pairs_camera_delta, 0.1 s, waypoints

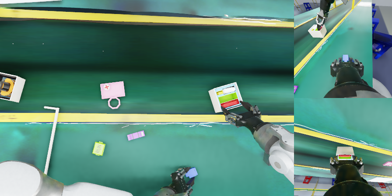R 323 28 835, -21 -43 88, -96 28 -9, 75. L 169 287 835, 55 -13 82, 36 93 -10, 40. Camera 868, 6 -13 -99

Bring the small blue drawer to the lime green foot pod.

R: position x=-8 y=+5 z=-41 rotation rx=-4.3 ry=-5.5 rz=+3.9 grip=-29 | L: position x=+0 y=+2 z=+2 rotation rx=-0.4 ry=+0.0 rz=+0.2 grip=-40
